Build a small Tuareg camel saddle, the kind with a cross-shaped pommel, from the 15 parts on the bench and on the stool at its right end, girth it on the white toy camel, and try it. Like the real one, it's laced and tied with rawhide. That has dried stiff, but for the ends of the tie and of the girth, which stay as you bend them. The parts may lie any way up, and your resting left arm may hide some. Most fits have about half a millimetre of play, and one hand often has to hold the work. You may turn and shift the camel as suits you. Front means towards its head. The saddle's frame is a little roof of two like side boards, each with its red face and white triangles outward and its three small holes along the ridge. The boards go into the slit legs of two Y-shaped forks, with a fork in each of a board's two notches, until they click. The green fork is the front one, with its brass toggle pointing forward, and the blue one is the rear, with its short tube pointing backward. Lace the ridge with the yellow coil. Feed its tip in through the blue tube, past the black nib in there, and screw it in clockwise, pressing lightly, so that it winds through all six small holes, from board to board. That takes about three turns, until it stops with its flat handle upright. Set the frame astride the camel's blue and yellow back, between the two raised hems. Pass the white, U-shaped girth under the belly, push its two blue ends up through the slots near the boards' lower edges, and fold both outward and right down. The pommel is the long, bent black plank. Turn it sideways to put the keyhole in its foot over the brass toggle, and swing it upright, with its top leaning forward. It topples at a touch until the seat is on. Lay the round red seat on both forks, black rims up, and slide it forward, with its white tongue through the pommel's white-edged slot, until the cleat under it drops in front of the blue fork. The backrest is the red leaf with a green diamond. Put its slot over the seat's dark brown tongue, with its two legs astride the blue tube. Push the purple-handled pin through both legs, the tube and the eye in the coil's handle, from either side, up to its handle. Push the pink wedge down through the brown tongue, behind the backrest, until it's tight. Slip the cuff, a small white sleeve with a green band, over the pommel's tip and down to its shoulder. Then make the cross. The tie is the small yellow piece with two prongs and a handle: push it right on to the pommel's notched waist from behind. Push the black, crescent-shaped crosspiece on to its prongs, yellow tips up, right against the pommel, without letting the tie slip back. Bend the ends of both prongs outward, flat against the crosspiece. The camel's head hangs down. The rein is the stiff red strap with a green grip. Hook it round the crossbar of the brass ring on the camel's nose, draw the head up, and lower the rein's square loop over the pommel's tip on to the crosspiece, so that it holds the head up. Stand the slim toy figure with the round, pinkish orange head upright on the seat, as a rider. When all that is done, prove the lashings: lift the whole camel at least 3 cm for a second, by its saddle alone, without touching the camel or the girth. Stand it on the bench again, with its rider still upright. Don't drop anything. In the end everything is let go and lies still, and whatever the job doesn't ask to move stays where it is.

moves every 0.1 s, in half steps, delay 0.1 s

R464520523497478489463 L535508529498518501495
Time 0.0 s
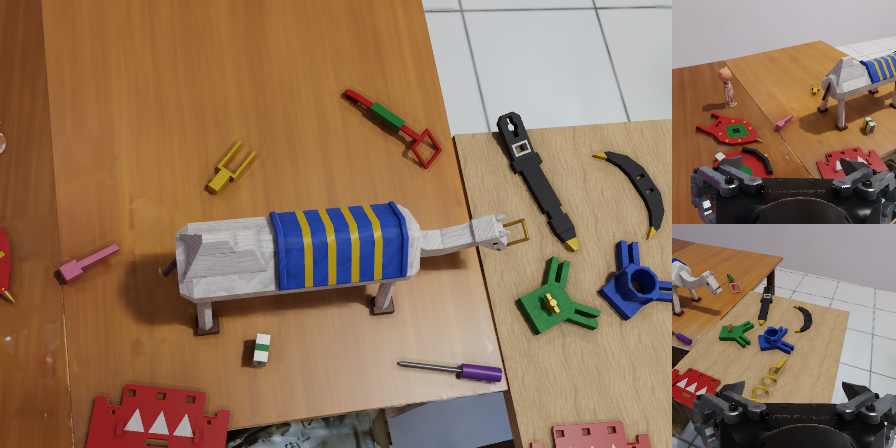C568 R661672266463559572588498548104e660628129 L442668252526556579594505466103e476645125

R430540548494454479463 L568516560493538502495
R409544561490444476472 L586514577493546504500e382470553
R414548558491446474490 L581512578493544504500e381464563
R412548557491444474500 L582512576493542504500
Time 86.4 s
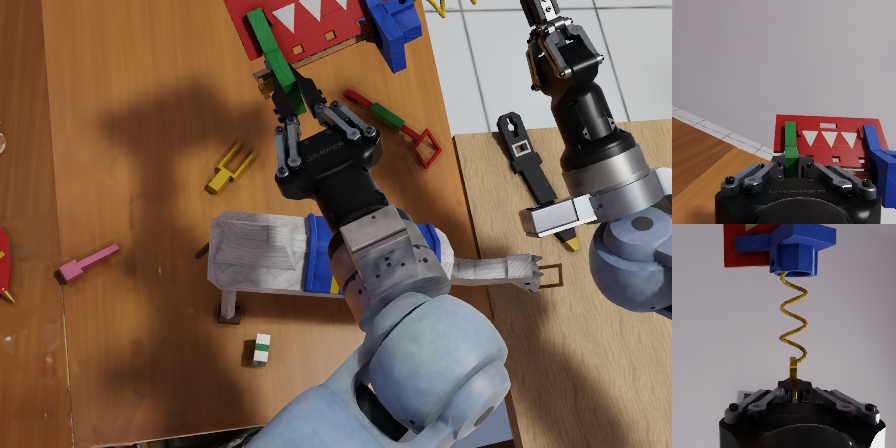C568 R563640373456468584495408462007e650609259 L510648343463522590589479541014e477657214

R487504494
R487504494
R487504494
R489504495 Le511510491
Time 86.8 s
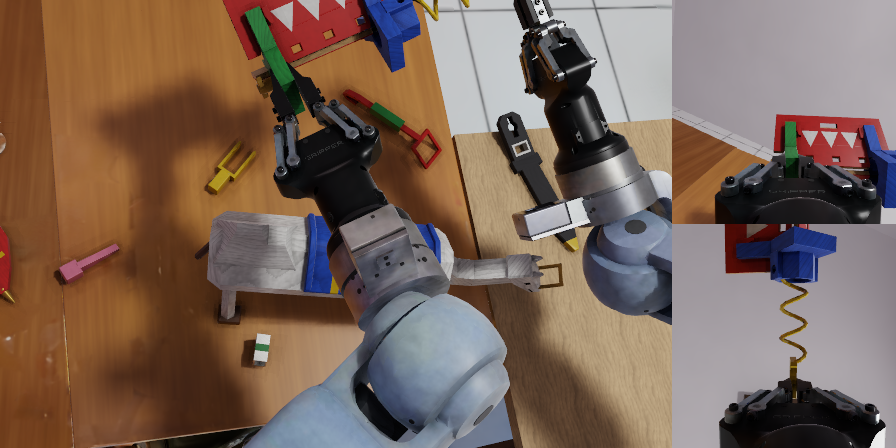C568 R561640372456468584494408462007e649609259 L509648343463522590589480542014e477657214

R487504494 Le511510491
R487504496
R485504494e497514497
R487504494e497514495
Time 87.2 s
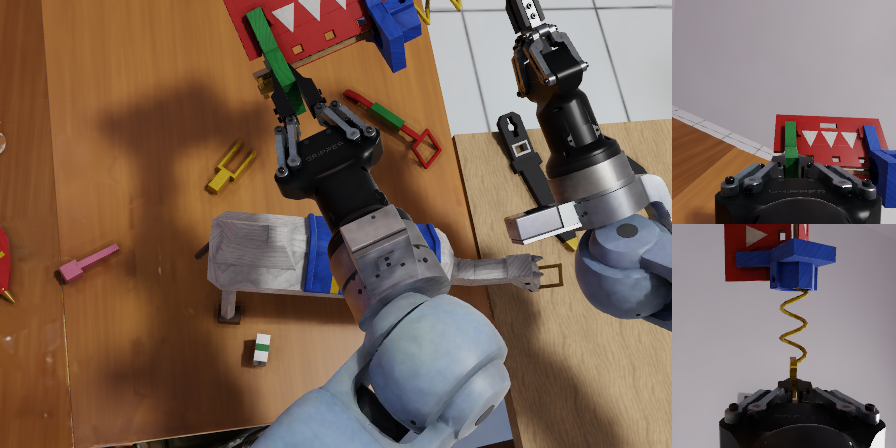C568 R559641371456468584495408462007e649610259 L510648343463522590589479541014e478658213

R489504495
R490504497
R490504497489502495495 L502500499506500502490
R492504498476504489495 L502500499511498505490
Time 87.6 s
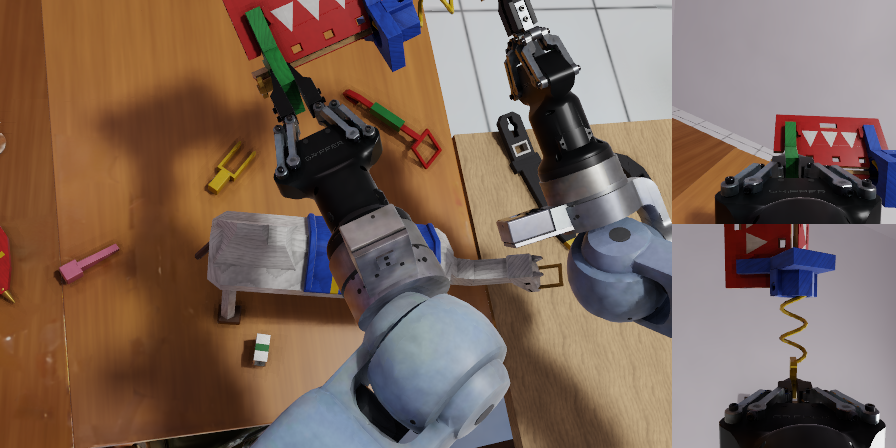C568 R557641371456471585493407465007e650609259 L509648343462520590589479542014e479658212

R495502496472506488495 L505502497514498508490
R494504492472506488495 L503502497514498508490e508510486
R494506492470504487495 L503504497515498506490e511510484
R495504494471504485495 L505506497513496506490
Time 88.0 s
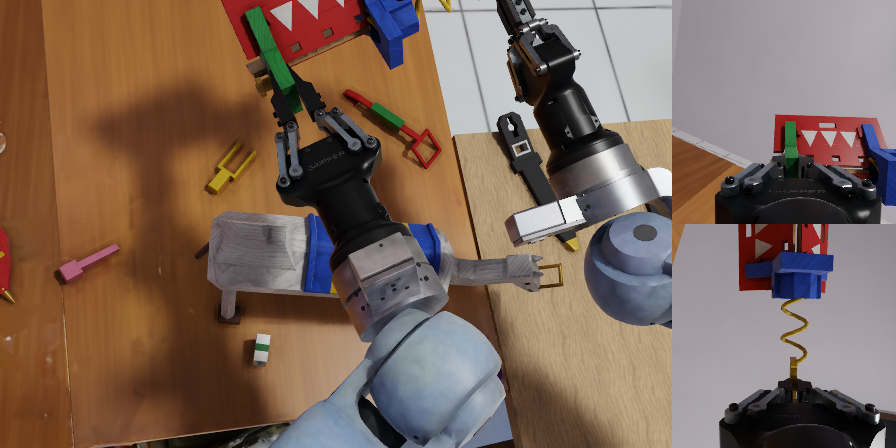C568 R557642371459493591483403485007e654599260 L509648343460508591589479541014e479659210

R495502494473506486495e510452501 L504504499513496506490
R495504494472506488495e506456502 L505504497515498506490
R495504494470506487495 L505502497514498508490
R497502497470506487495 L507504498514498508490
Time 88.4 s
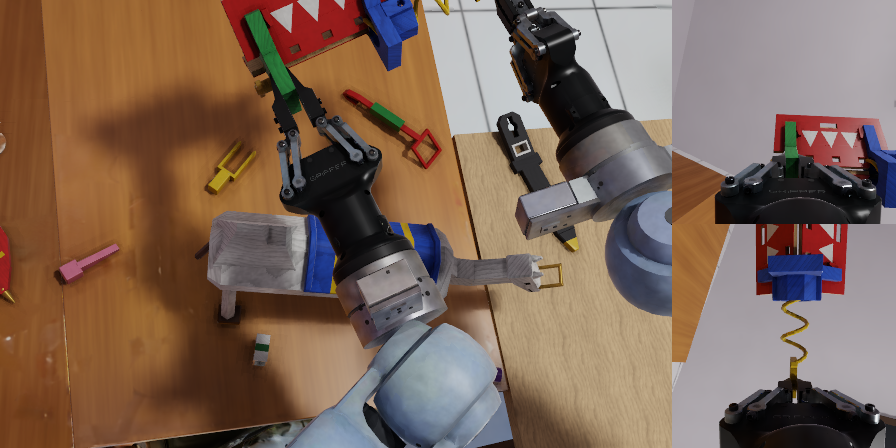C568 R557643370463516592473404506007e655588261 L510648342457497590589480541014e481660209

R497500497473506486495 L504504499515496506490
R497502497473506486495 L504506499513496506490
R496502499473506486495 L502506499512496508490
R496500499475506486495 L502504499514496508490
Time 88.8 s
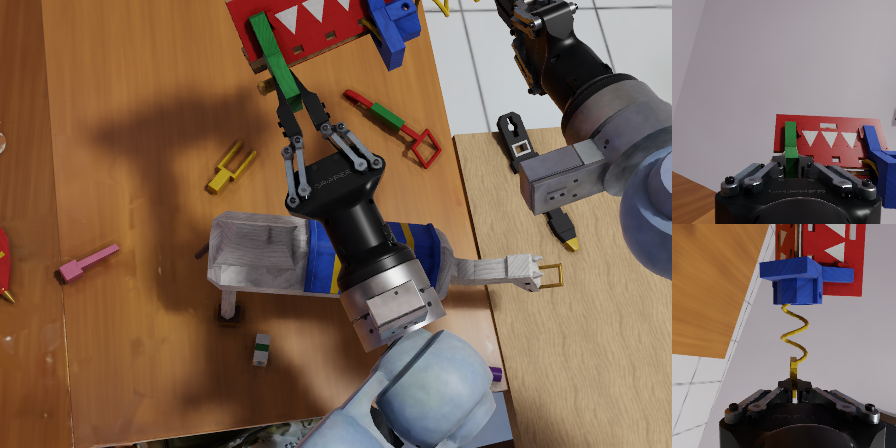C568 R557644369471538588465410527007e651576263 L510648342455486588589479542014e482661209

R498500501475506486495 L502504499514496508490
R498500501472506488495 L504504499514498508490
R498498501472506488495 L504502501515498506490
R498498501473506486495 L504502501515496506490
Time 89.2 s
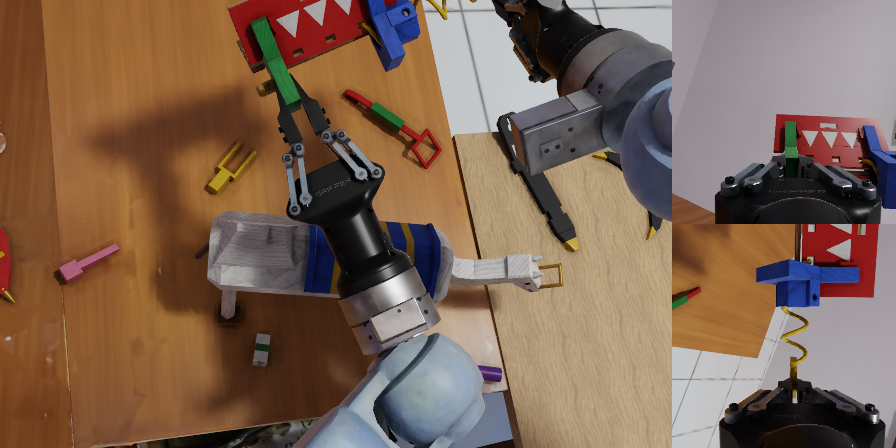C568 R556644368479557579459421546007e644567265 L510649341454474585589479541014e485661210

R498498501473506486495 L504502501512496508490
R499500504473508486495 L504504501512496508490e527506502
R501498504486504492495 L504502501509498505490e521506498
R499498504 L502504501
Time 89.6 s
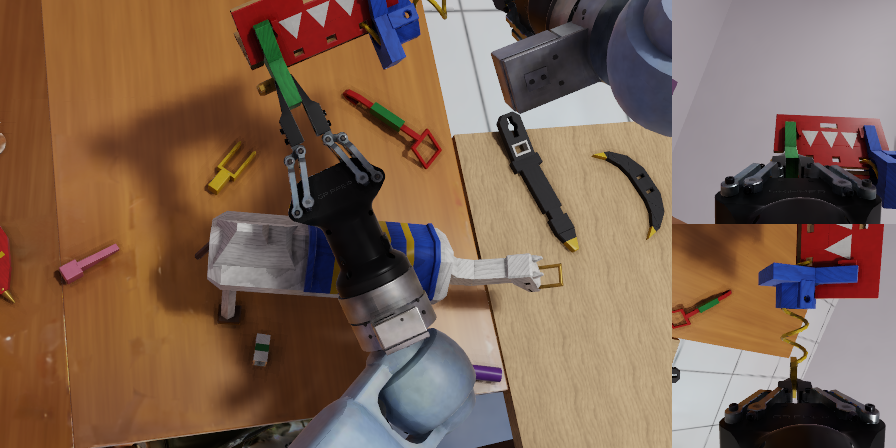C568 R556643368487571569455434560007e636560266 L511649341453465581588479542014e488662211

R502504501
hold
hold
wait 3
R498502499500500500524
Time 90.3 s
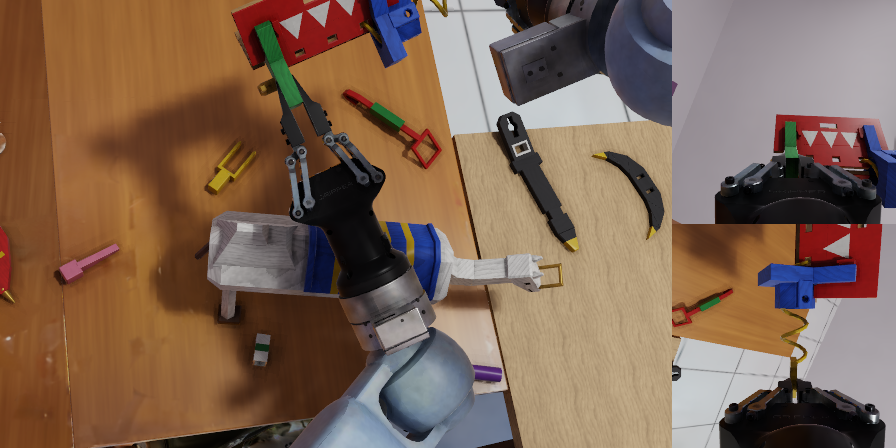C568 R556644368487571569455434560007e635559266 L511649341454465581589480542014e489662211

R498502499500500500524
R500502500500500500520
R500502500500500500506
hold
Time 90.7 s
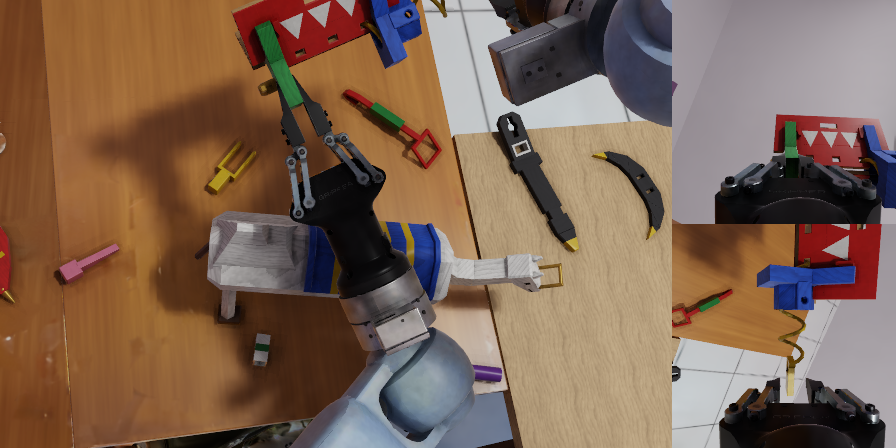C568 R556644368487571569455434560029e635559266 L511649341454465581589480542014e489662211

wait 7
R504478478
R508456459
R511444443504490495500
R511448434507480490500
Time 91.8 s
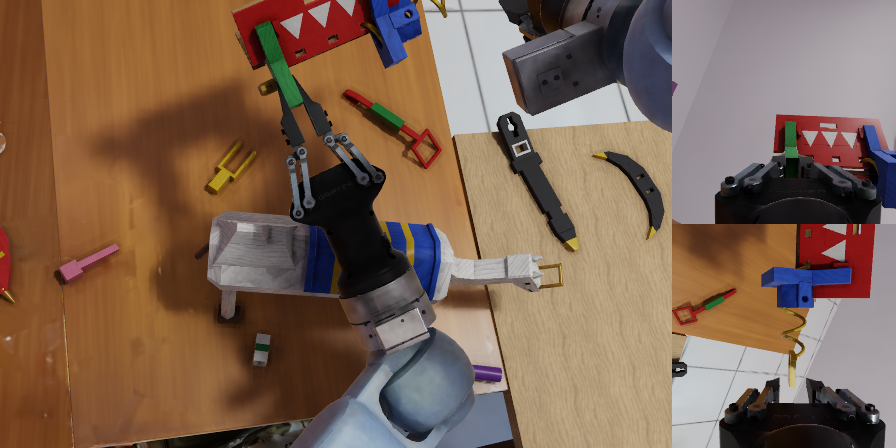C568 R558637362487571570453434558029e641555262 L511649341454465581589480542014e486662210

R522472432517464484500 L511502491487524500490
R530490434527452481500 L522504482477548500490
R541512431530450484500 L520500466477558500490
R537516432531450488500 L531492465478560498490e369458428
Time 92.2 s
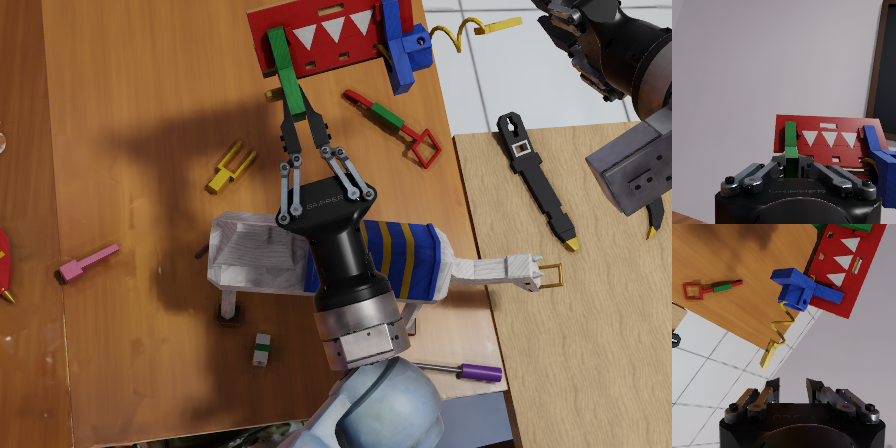C568 R564632351473559576432432527029e656551253 L514652339478477595597484519014e471658202

R543524433534454491500 L531490465476558497490e379444437
R543524438537456494500e595546434 L525490466476556497490
R545530438537458494500e588558434 L520488468477556500490
R544532442539462495500 L519490470479558500490
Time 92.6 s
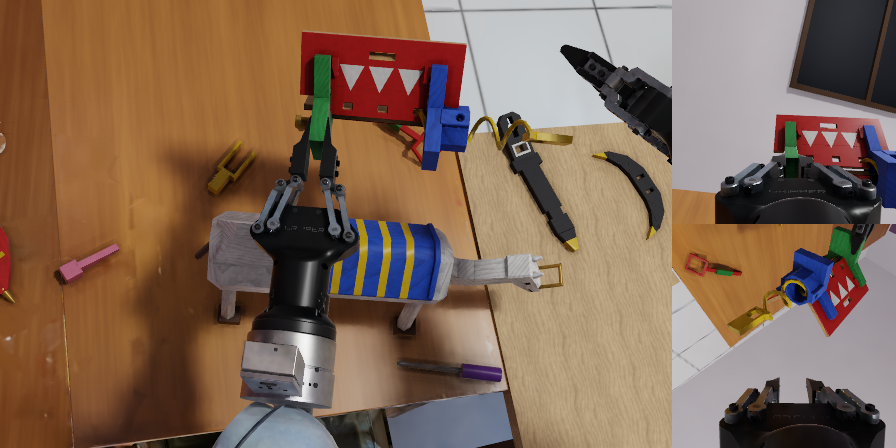C568 R571634342452541578426434489029e672555241 L520653333515494599597482484014e450647193

R542534443541464495500 L520486475479556500490
R543534446543466494500 L515488477479554500490e448434493
R544532450545468490500e541562460 L505486491490530499490e478470496
R541532452547470489500e536566463 L488490505
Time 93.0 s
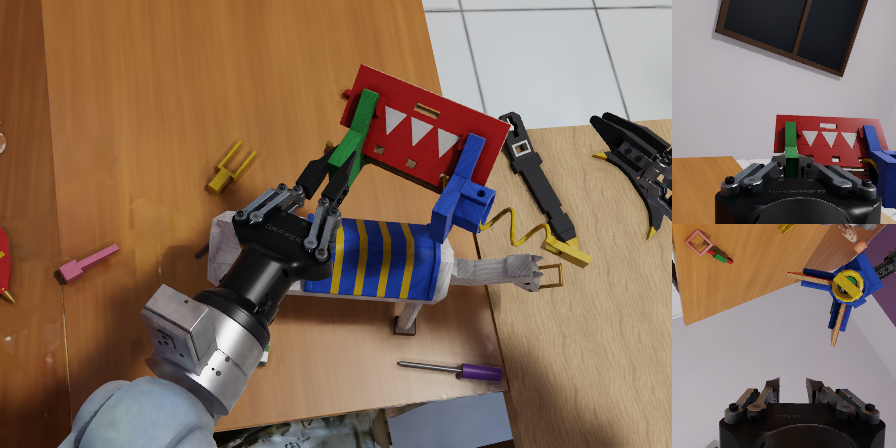C568 R578640329430516569433451444029e683566232 L525653327552509585584477451014e435632190

R538526451548474487500 L497496503
R528524446547474481500 L499496502
R516520440545476474500e521528464 L499496502
R508518438543480467500e530530448 L499496502
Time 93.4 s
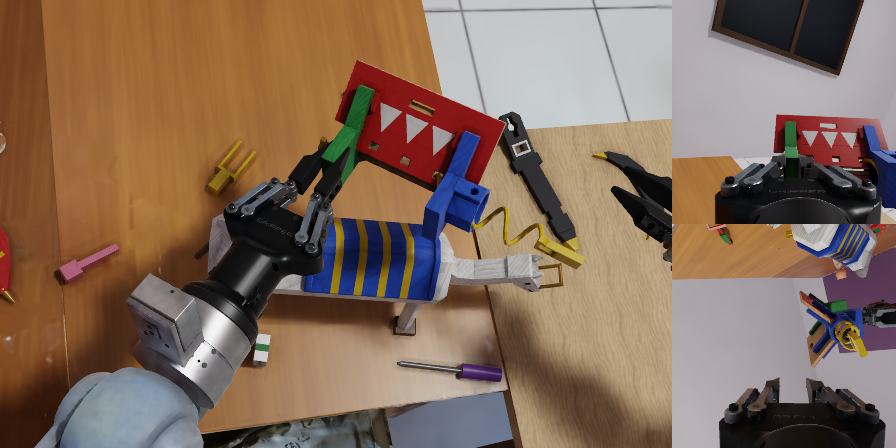C568 R583644317417505556444485419029e688574225 L524653327552509585584476451014e435632190

R490500436537484461500 L499496502
R472490431530484455500
R462476437520488460500e527504422
R463476447512492466500e523512430
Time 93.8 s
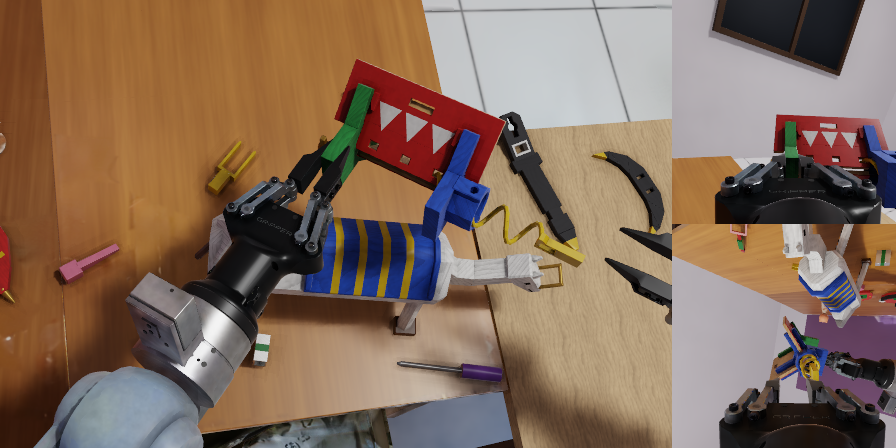C568 R580646304416521549454519413029e693576214 L524653327552509585584476451014e435632190

R473474471506496485500
R486480492
R499496502
R501496502
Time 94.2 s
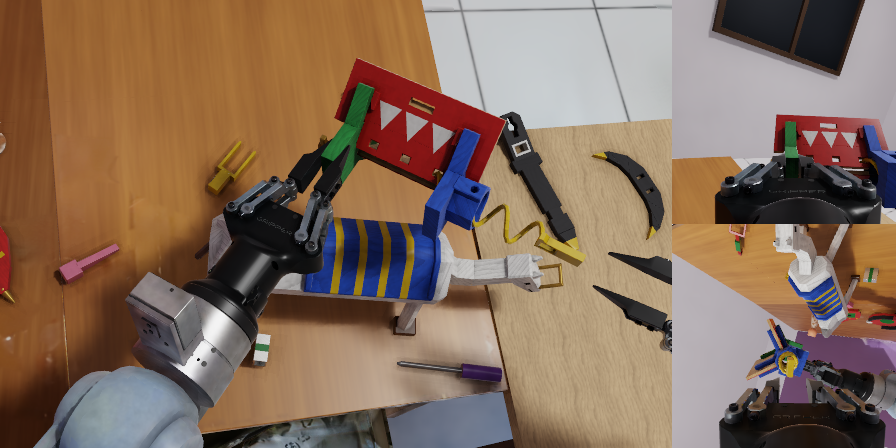C568 R577643300416525548457525413029e695577208 L524652328552509585584476451014e435632190

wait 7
R494510507497500510500
R486518511494502521500
R494524507494502513500
R493522504495500503500
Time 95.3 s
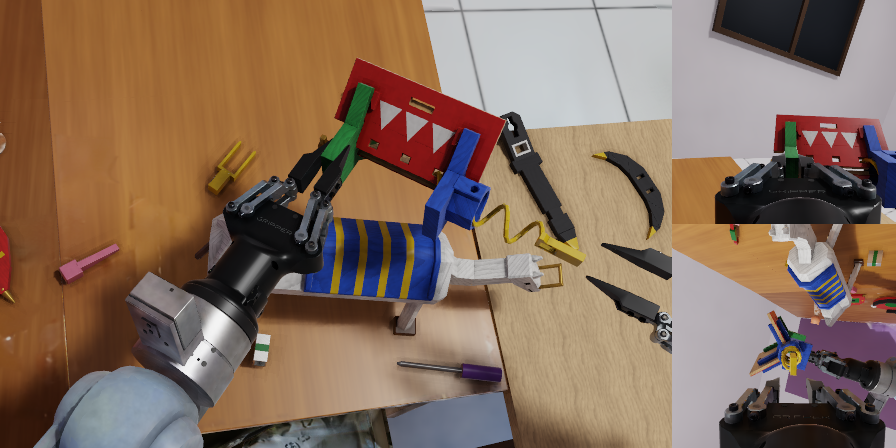C568 R575644302415519549455518413029e693577213 L524652328552509585584476451014e435632190

R486510511497500503500
R485510510e494514521
R494508505e499518504
R495506503
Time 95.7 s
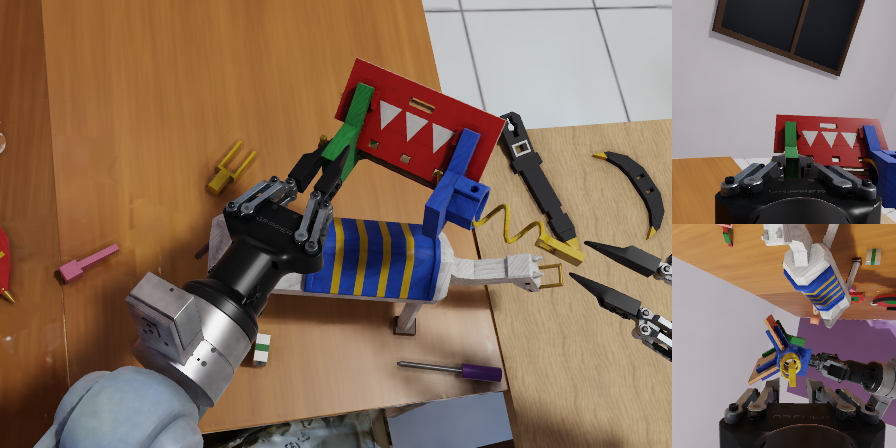C568 R573645303414518548454517413029e692578217 L524652328552509585584476451014e435632190

R493506504
R488504505
R490504505
R489504507
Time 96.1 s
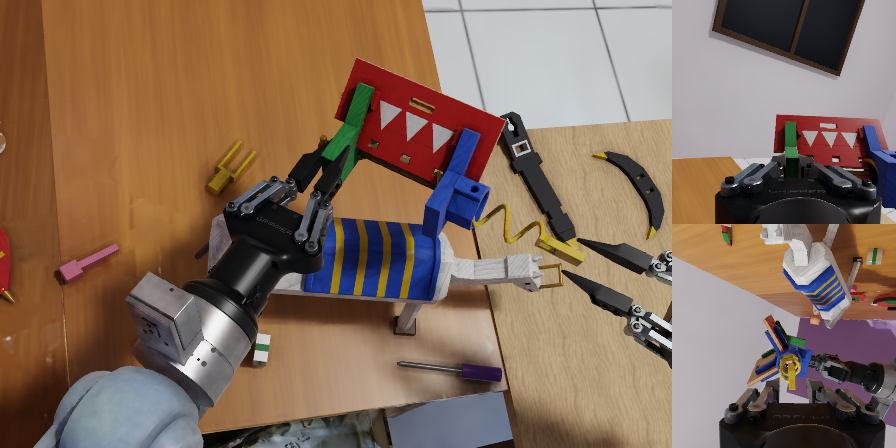C568 R571646304414518548454517413029e692579218 L524652328552509585584476451014e435632190

R492504506e499516502
R497502503499500502471e501516496
R502504501499500502471
R502504499500500500481
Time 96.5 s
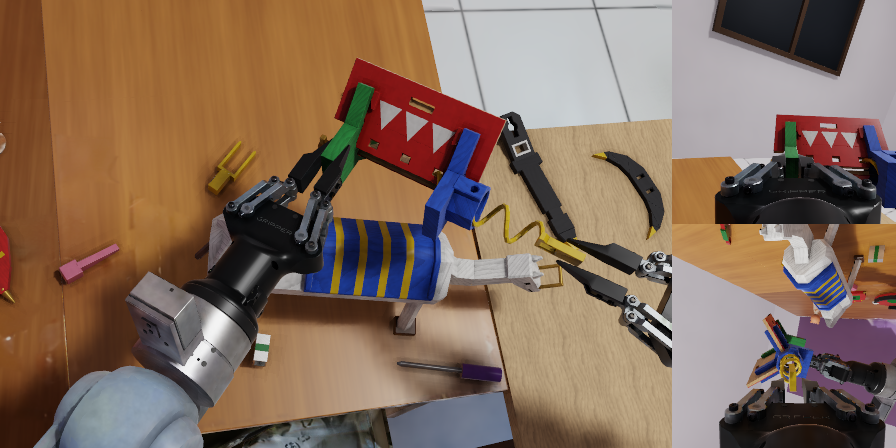C568 R570646305414517548454516413006e692580219 L524652327552509585584476451014e435632190

R500502500500500500495
R500502500500500500495
R500502500500500500495
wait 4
R496494501466510509495
R491488502430518519495
R492486500424518532495
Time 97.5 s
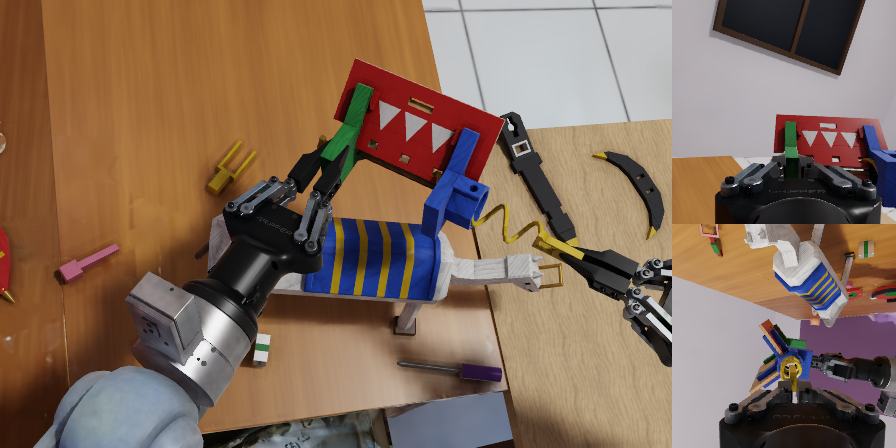C568 R569646305416524549448490415007e692580218 L524653328552509585584476451014e435632190

R496492501430518540495
R498500499431520542495e505520491
R498498501432520540495e505522491
R496498501431520542495
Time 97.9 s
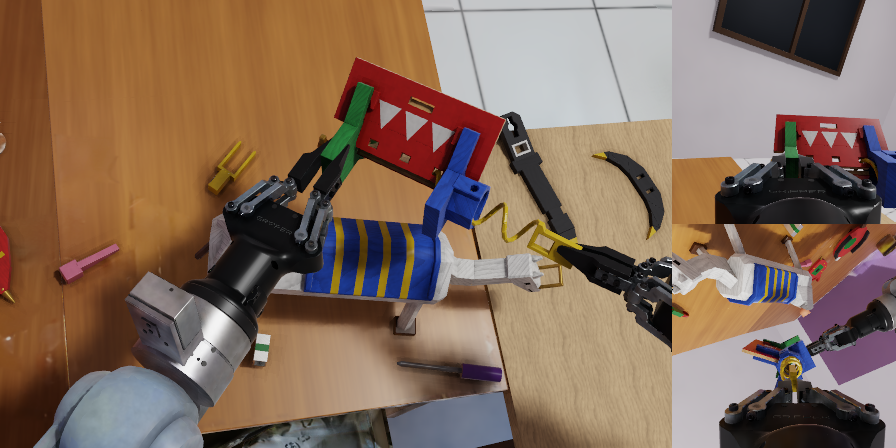C568 R568646305416524548449436443007e692581217 L524652328552509585584476451014e435632190

R496500501429520542495
R498500501429520542495
R498500501432520540495
R498502501432520540495
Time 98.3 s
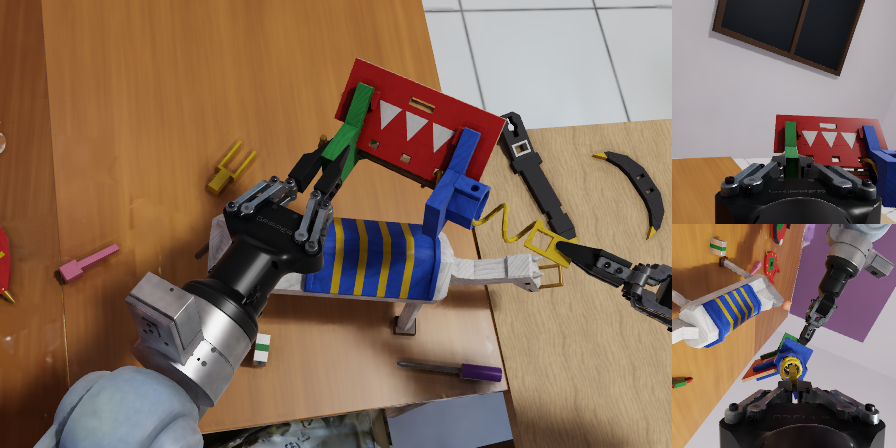C568 R567646304416523549470405493007e693583216 L524652328552509585584476451014e435632190

R497502503432520540495e502520494
R497502503430520540495e502522494
R499502502429520542495
R499502502431520542495
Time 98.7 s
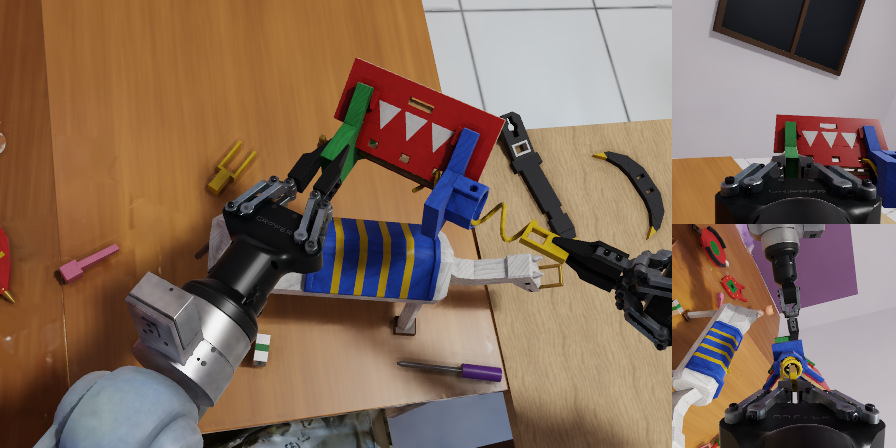C568 R566646304416523549502411546007e693586216 L524652328552509585584476451014e435632190

R498502501432520540495
R498504501430520540495
R498504501430520540495
R498502501432520540495e502518494
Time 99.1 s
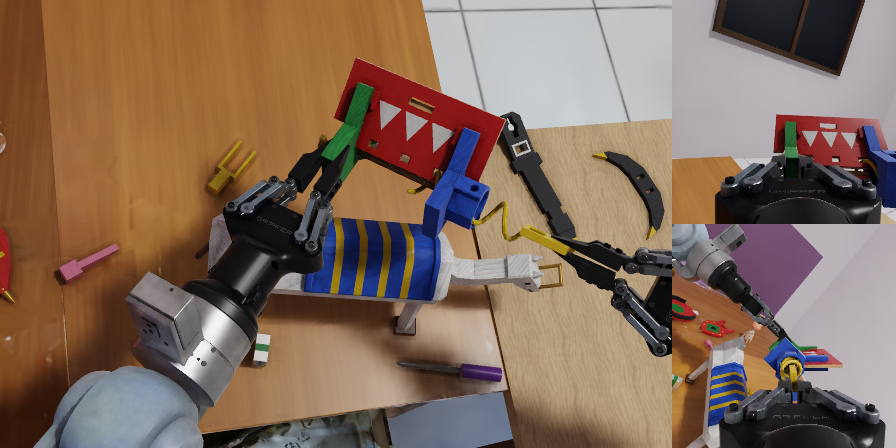C568 R565645304416523550534451580007e692587216 L524652328552509585584476451014e435632190

R498504501432520540495e502522492
R498504501429520542495
R498502501429520542495
R498504501430520540495
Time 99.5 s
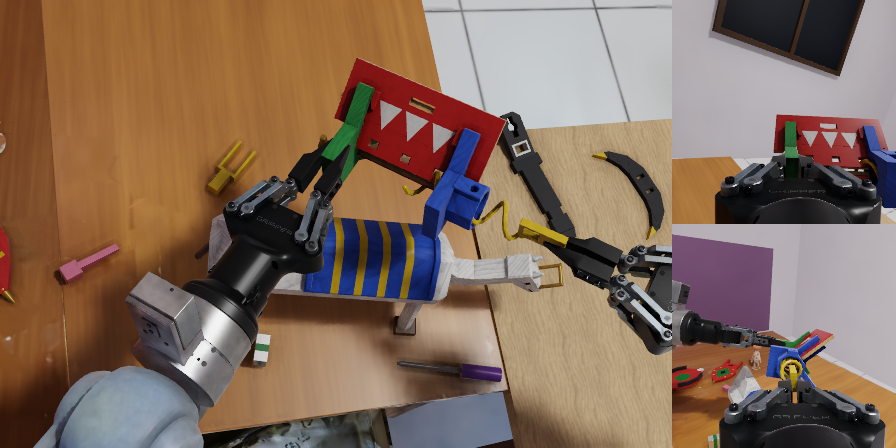C568 R564644305417523550552502585007e693590216 L524652328552509585584476451014e435632190

R498504499430518540495
R496502499430518540495
R496504499430520540495e500520494
R494504498432520540495e500522492
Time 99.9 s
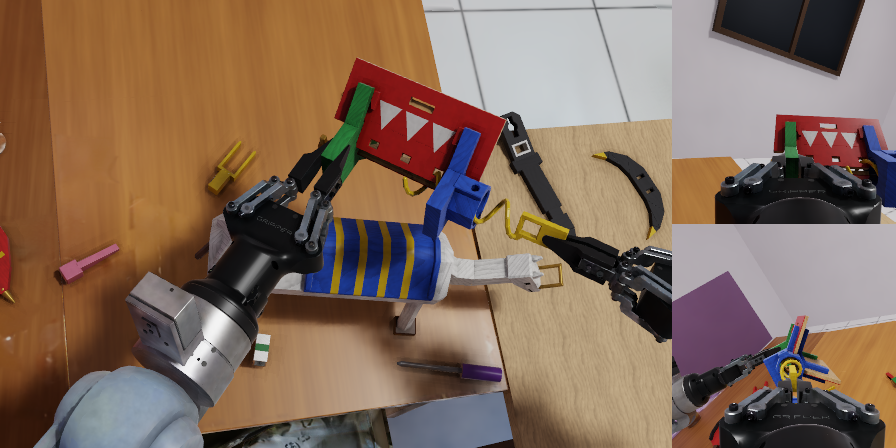C568 R564644306417524550553564556007e692591216 L524652328552509585584476451014e435632190

R494504498431520542495
R496502499429520542495
R496502499430518540495
R496502499460510522495
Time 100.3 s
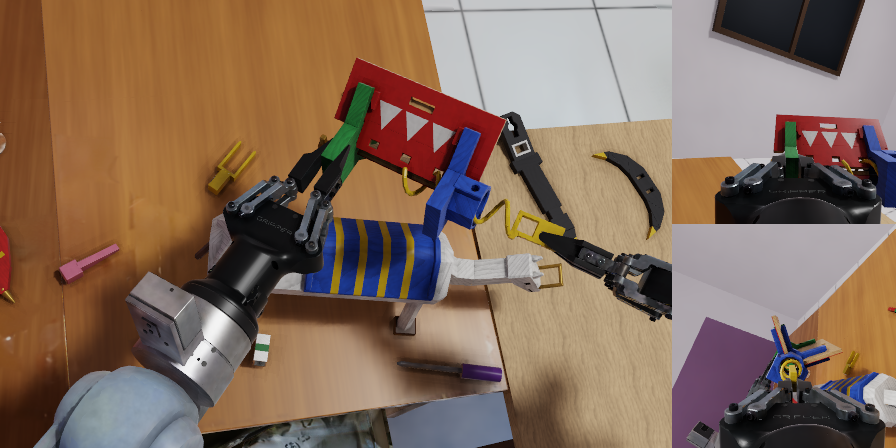C568 R564644307417524550532595506007e692594215 L524652328552509585584476451014e435632190

R496502499490502505495
hold
hold
hold
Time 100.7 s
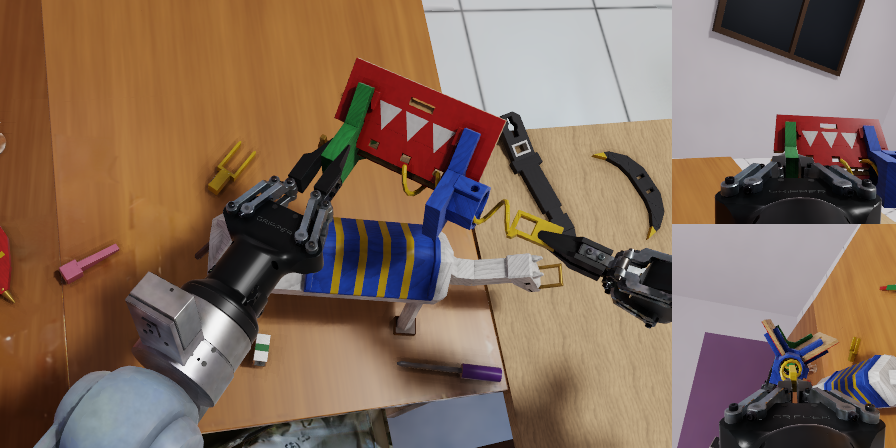C568 R564644307417524550529596502007e692594215 L524652328552509585584476451014e435632190

R499500498500500500527
R499500498500500500527
R498500499500500500522
R500500500500500500506
hold
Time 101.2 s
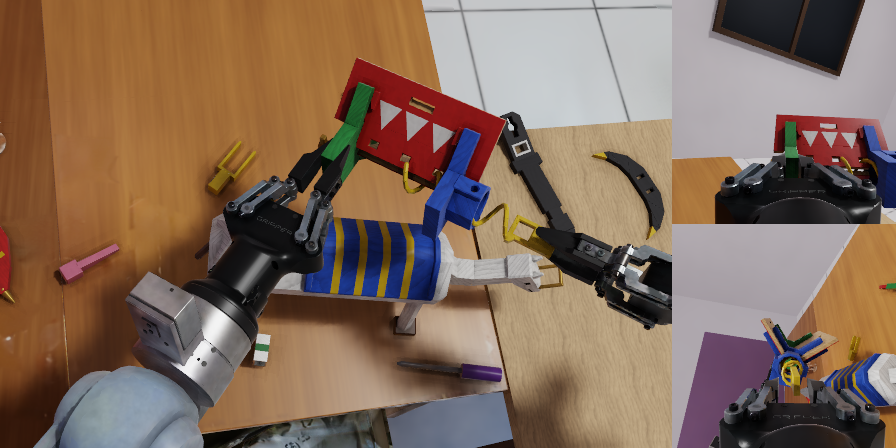C568 R563645307417525550529596502032e692594215 L524652328552509585584476451014e435632190

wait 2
R502498501538490478500
R502498499576478456500
R501498498588474449500
R502500501586476448500
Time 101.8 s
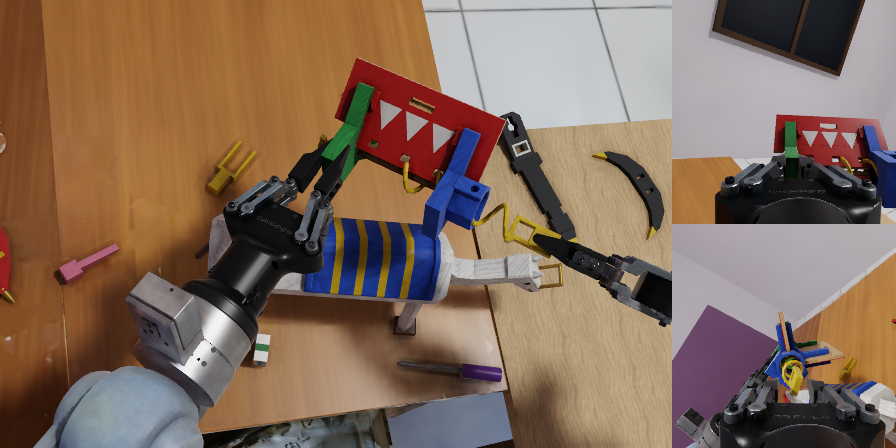C568 R563644306417524550549574546032e692594215 L524652328552509585584476451014e435632190

R501500502586476450500
R501498502586474450500e500512494
R501500502586476448500e500514492
R503498505588478451500
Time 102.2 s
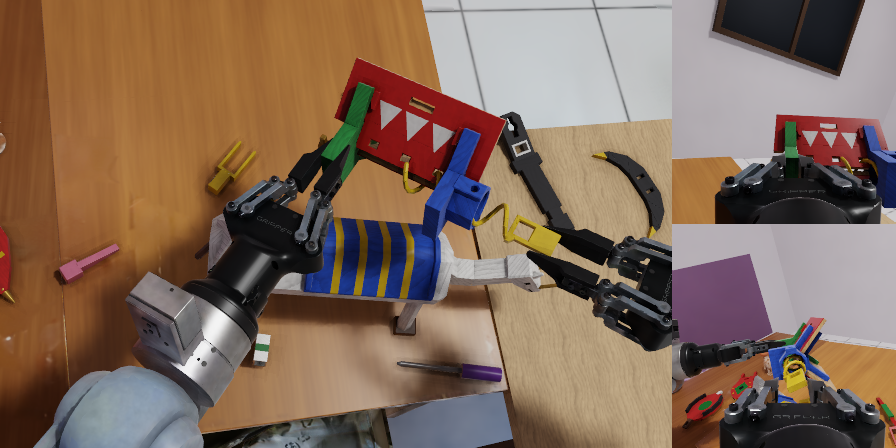C568 R563645305416524549554517582032e692594215 L524652328552509585584476451014e435632190

R500498500588476451500
R502500501586474448500
R501498502586476448500
R503498505588476451500e500510494
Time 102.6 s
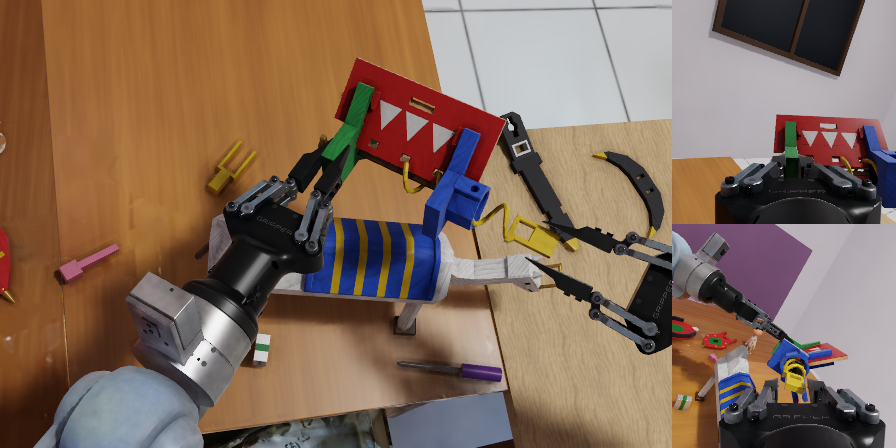C568 R563646305416523549526437573032e692594215 L524652328552509585584476451014e435632190

R500498500586474450500e500514492
R503498505586476450500
R503496505588478451500
R501498502588476451500
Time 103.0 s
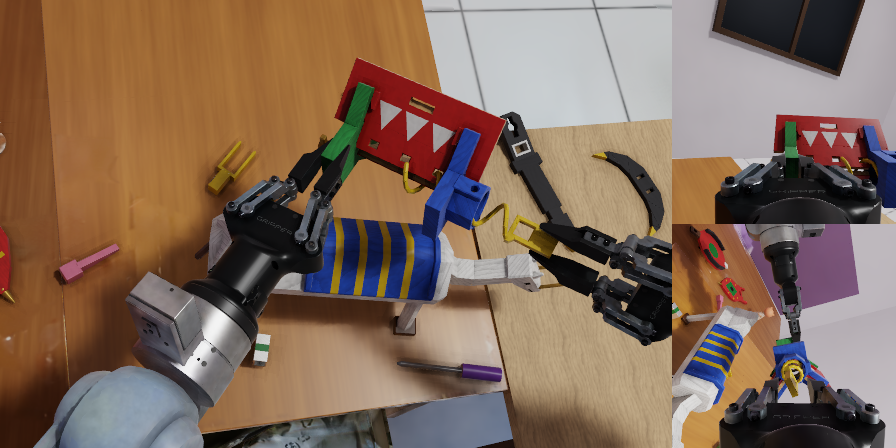C568 R564647306416523549484403519032e692595214 L524652328552509585584476451014e435632190

R500500500548486470469
R501498502511498493469
R501498502500500500479
R501498502500500500495
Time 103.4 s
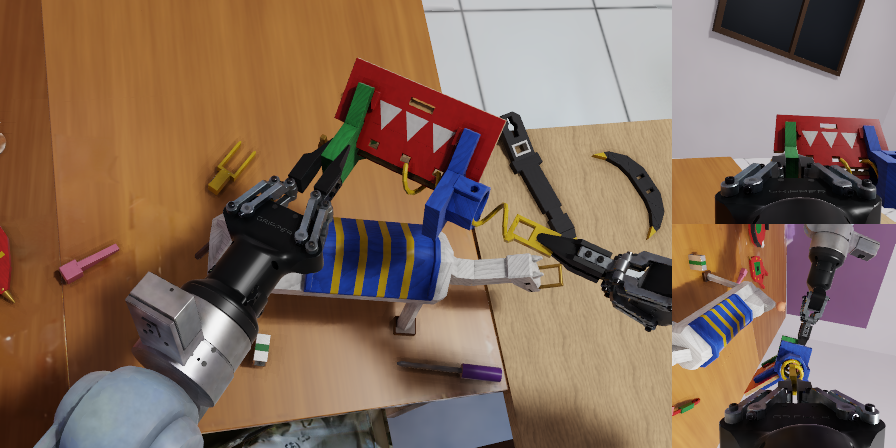C568 R564647306416524548471404497007e692595214 L524652328552509585584476451014e435632190

R501500502500500500495
R501500502500502500495
hold
hold
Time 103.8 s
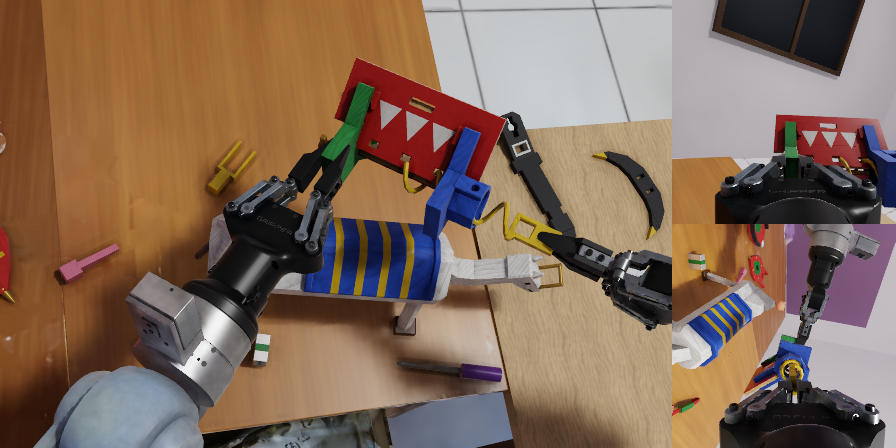C568 R564647306416524549471404497007e692595214 L524652328552509585584476451014e435632190

hold
hold
R498502499472508517495
R498502501442516535495
R496502501434518539495
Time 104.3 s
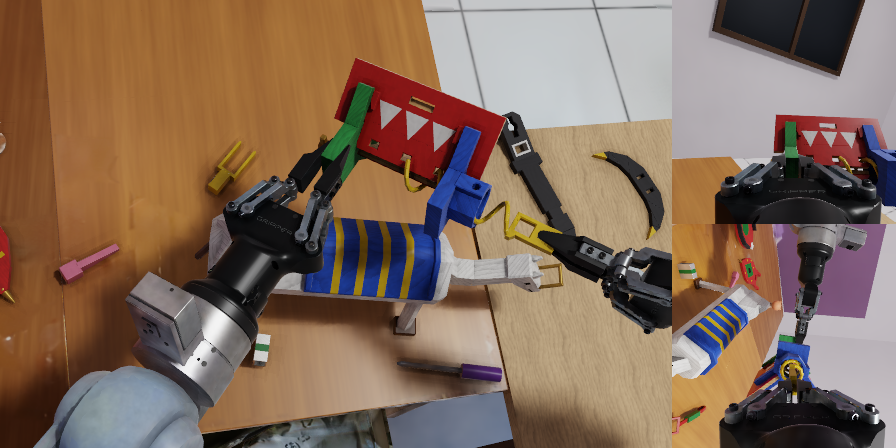C568 R563647306416523549485403520007e692595214 L524652328552509585584476451014e435632190

R497502503434518539495
R497502503434518539495
R499504504435520537495
R497504503433520537495e498522493
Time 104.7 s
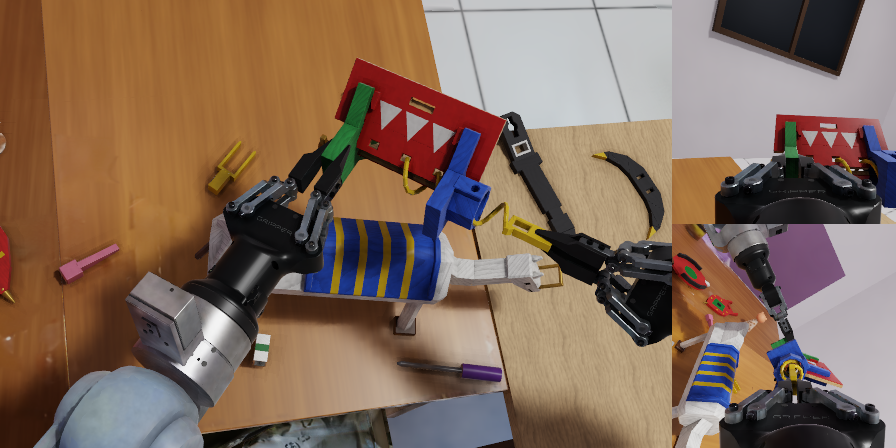C568 R562646306416522549517425564007e692597215 L524652327552509585584476451014e435632190

R497504503432518538495e498524493
R498504501434518541495
R497504503434520539495
R496504501433520537495
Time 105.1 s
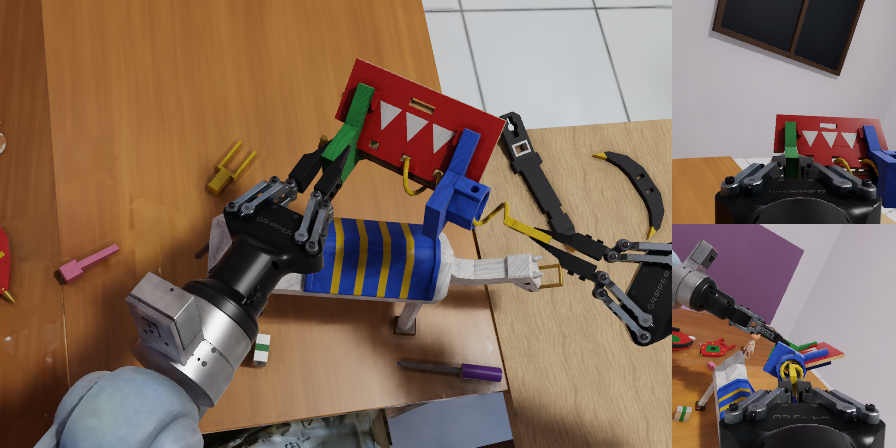C568 R561646306416522550544473586007e692600214 L524652327552509585584476451014e435632190

R496504501432518538495
R496504501432518538495
R496506501432518538495e496524493
R496506499434518539495e497526491
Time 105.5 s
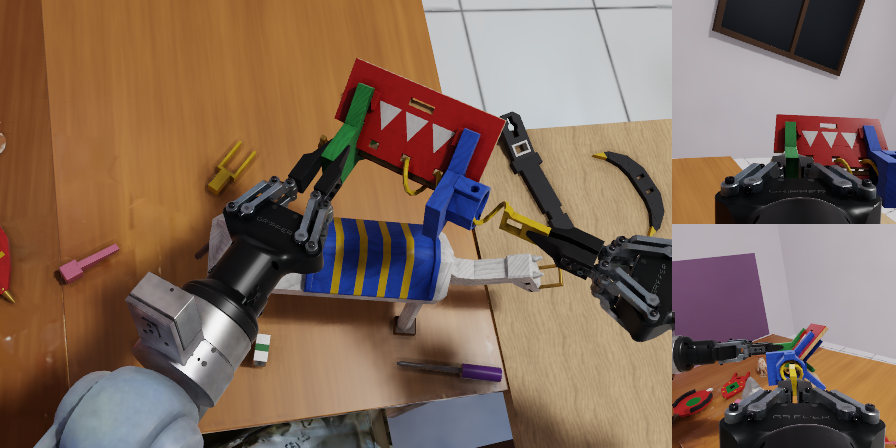C568 R561645307417523550555530577007e691602214 L524652328552509585584476451014e435632190

R496506499434518539495
R494506498432518538495
R494504498432518538495
R494504498432518538495
